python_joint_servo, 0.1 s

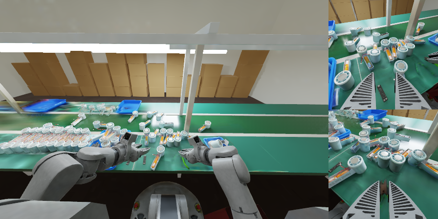R joints -91 0 -12 -143 -52 -70 62, 298 -90 72, 60 37 -71, 50 -86 -3, 22. L joints 97 25 -11 -158 -36 78 1, 280 155 131, 68 -31 -66, -41 -91 0, 55. Base. Camera -116 26 638, 87 1 -50, 2 -100 1
right.servo_j([-1.582, 0.002, -0.212, -2.494, -0.909, -1.226, 1.077])
right.gripper.move(0.022)
left.servo_j([1.701, 0.443, -0.191, -2.756, -0.625, 1.359, 0.011])
left.gripper.move(0.055)
base.move(0.000, 0.000, 0.000)

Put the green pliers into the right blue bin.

right.servo_j([-1.581, 0.001, -0.212, -2.497, -0.920, -1.228, 1.078])
right.gripper.move(0.000)
